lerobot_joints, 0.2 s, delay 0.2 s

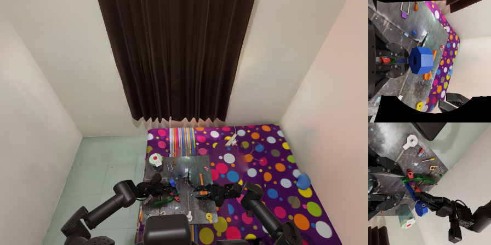R joints -16 -68 34 -101 -3 -36 45, 377 -146 183, 11 82 -55, 71 32 62, 34. L joints -34 47 -54 -113 46 38 -17, 432 -1 120, 29 -77 -57, -90 -42 11, 13. Camera -40 -46 1335, 65 -2 -76, 0 -100 2
{"right_j1.pos": -15.6, "right_j2.pos": -67.6, "right_j3.pos": 34.1, "right_j4.pos": -100.6, "right_j5.pos": -3.5, "right_j6.pos": -35.6, "right_j7.pos": 45.1, "right_grip.pos": 32, "left_j1.pos": -33.9, "left_j2.pos": 46.9, "left_j3.pos": -53.6, "left_j4.pos": -113.2, "left_j5.pos": 46.4, "left_j6.pos": 38.5, "left_j7.pos": -16.7, "left_grip.pos": 12}

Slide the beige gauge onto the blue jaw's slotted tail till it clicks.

{"right_j1.pos": -26.9, "right_j2.pos": -59.1, "right_j3.pos": 33.7, "right_j4.pos": -102.1, "right_j5.pos": 13.0, "right_j6.pos": -44.0, "right_j7.pos": 55.7, "right_grip.pos": 33, "left_j1.pos": -33.9, "left_j2.pos": 46.9, "left_j3.pos": -53.6, "left_j4.pos": -113.2, "left_j5.pos": 46.4, "left_j6.pos": 38.5, "left_j7.pos": -16.7, "left_grip.pos": 0}
